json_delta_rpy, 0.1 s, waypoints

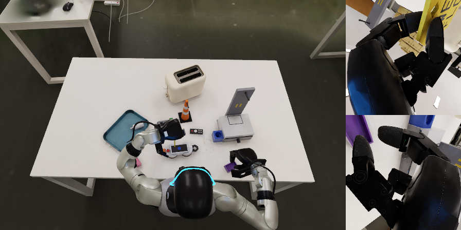R 172 -247 67, -7 19 -98, 90 43 2, 17, tips 6 73 129, 4 98 125, -40 45 61. L 281 47 191, 49 -2 -87, -7 100 -7, 5, tips 0 -83 127, 0 -90 129, -41 -42 56. Camera -120 48 1046, 50 1 -87, 1 -100 0

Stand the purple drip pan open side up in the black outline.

{"right": {"position": {"x": -14.6, "y": -10.7, "z": -16.2}, "rotation": {"roll": -2.1, "pitch": 1.2, "yaw": -1.1}, "grip": 0.16, "thumb": {"thumb_x": 0.0, "thumb_y": 0.2, "thumb_z": -0.1}, "index": {"index_x": 0.1, "index_y": -0.6, "index_z": -0.2}}, "left": {"position": {"x": 10.1, "y": -0.1, "z": 2.1}, "rotation": {"roll": -5.8, "pitch": 5.6, "yaw": 6.3}, "grip": 0.00, "thumb": {"thumb_x": -0.1, "thumb_y": 0.4, "thumb_z": 0.1}, "index": {"index_x": -0.1, "index_y": -0.5, "index_z": 0.2}}}
